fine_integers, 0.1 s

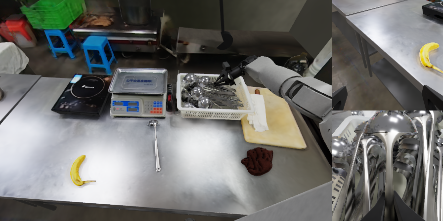R 471 -746 164, 51 65 -56, 80 -59 4, 9. L 447 245 174, 93 0 -37, 0 -100 0, 89. Base. Head -47 50. Camera 184 -5 793, 44 -48 -76, -73 -68 1
47061,-74613,16387,-21955,-11375,-11916,940,44716,24484,17409,25949,-30,17669,8918,0,0,0,-8158,8729

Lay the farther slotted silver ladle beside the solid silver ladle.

47098,-75055,18544,-22347,-11314,-11931,0,44716,24484,17399,25944,-31,17677,8918,-16,-7,-1,-8158,8729
